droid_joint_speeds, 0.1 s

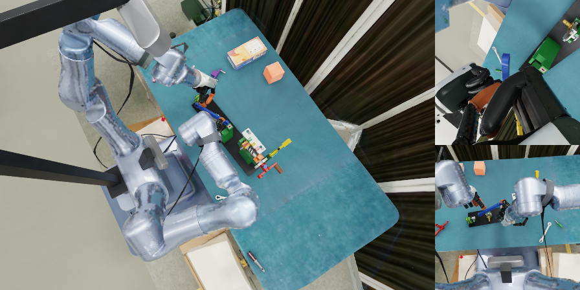R joints 90 -69 64 -104 96 82 54, 355 12 276, 96 6 -26, -25 -19 -95, 11, tips -33 97 108, -57 108 137, -43 77 79, -57 76 66, -73 78 56. L joints -130 -39 5 -102 59 -57 -98, 327 92 295, -16 -65 -74, 73 42 -53, 15, tips 12 97 115, 35 117 140, 30 83 80, 44 81 69, 59 84 56. Camera 197 -224 1051, 12 20 -97, 87 -50 0

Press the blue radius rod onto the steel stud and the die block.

[0.00, 0.00, 0.00, 0.00, 0.00, 0.00, 0.00, 1.00, 0.000, 0.000, 0.000, 0.000, 0.000, 0.000, 0.000, 0.000, 0.000, 0.000, 0.000, 0.000, 0.000, 0.000, 0.000, -0.06, -0.11, 0.01, -0.02, 0.03, 0.01, -0.14, 0.79, 0.000, 0.000, 0.000, 0.000, 0.000, 0.000, 0.000, 0.000, 0.000, 0.000, 0.000, 0.000, 0.000, 0.000, 0.000]
